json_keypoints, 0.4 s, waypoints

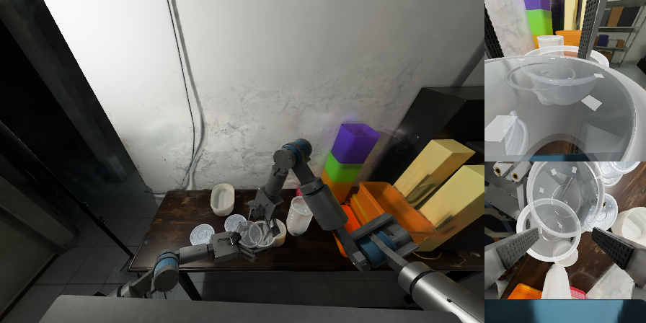R 408 -35 206, 3 16 -99, 80 59 12, 91. L 394 -64 180, 38 -89 -27, -92 -39 0, 85. Base. Camera 49 -2 813, 80 5 -60, 4 -100 -2
{"right": {"points": [404.3, -54.3, 324.5, 363.5, -67.7, 199.5, 452.2, -2.7, 212.6]}, "left": {"points": [348.4, 42.1, 212.5, 345.4, -84.9, 180.3, 442.4, -43.4, 180.4]}, "base": [0.0, 0.0, 0.000]}

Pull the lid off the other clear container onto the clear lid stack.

{"right": {"points": [398.1, -45.5, 326.5, 356.6, -59.8, 201.3, 446.8, 7.5, 215.0]}, "left": {"points": [348.7, 40.5, 214.2, 350.9, -84.6, 182.5, 437.9, -47.4, 183.2]}}
